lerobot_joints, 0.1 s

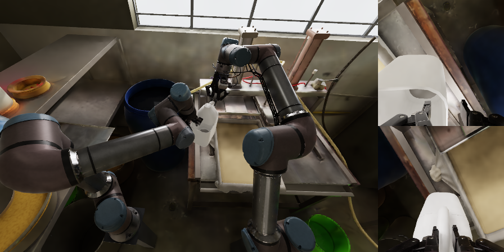R joints 105 -57 38 -56 -79 -140, 562 -34 381, -28 13 -95, -42 -91 0, 21. L joints 39 -95 107 -124 -80 -21, 477 72 301, 36 -19 -91, 46 89 0, 45. Camera -128 57 934, 67 4 -74, 9 -100 2
{"right_j1.pos": 105.3, "right_j2.pos": -57.1, "right_j3.pos": 37.5, "right_j4.pos": -56.5, "right_j5.pos": -78.7, "right_j6.pos": -140.5, "right_grip.pos": 24, "left_j1.pos": 38.8, "left_j2.pos": -94.7, "left_j3.pos": 106.9, "left_j4.pos": -123.8, "left_j5.pos": -80.4, "left_j6.pos": -21.3, "left_grip.pos": 52}

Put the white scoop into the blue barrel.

{"right_j1.pos": 105.3, "right_j2.pos": -57.1, "right_j3.pos": 37.5, "right_j4.pos": -56.5, "right_j5.pos": -78.7, "right_j6.pos": -140.5, "right_grip.pos": 0, "left_j1.pos": 39.0, "left_j2.pos": -94.6, "left_j3.pos": 107.2, "left_j4.pos": -124.3, "left_j5.pos": -80.5, "left_j6.pos": -21.2, "left_grip.pos": 5}
